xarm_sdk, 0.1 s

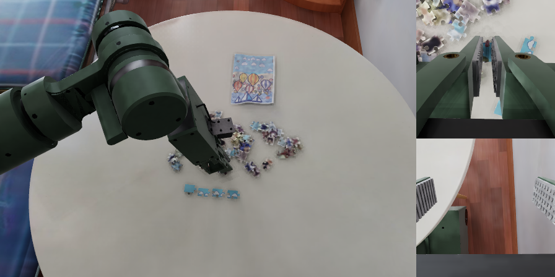R 321 -433 131, 32 1 -95, -2 -100 -2, 85. L 487 -19 37, 1 -27 -96, -94 -33 8, 8. Camera 279 -48 604, 41 10 -91, 12 -99 -6
right.set_servo_cartesian([321.5, -432.7, 130.9, -178.8, -18.4, -1.5])
right.set_gripper_position(850)
left.set_servo_cartesian([487.3, -19.0, 36.8, 175.1, -15.2, -69.6])
left.set_gripper_position(83)

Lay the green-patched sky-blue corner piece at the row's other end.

left.set_servo_cartesian([475.0, -30.3, 35.9, 172.7, -13.4, -60.0])
left.set_gripper_position(56)
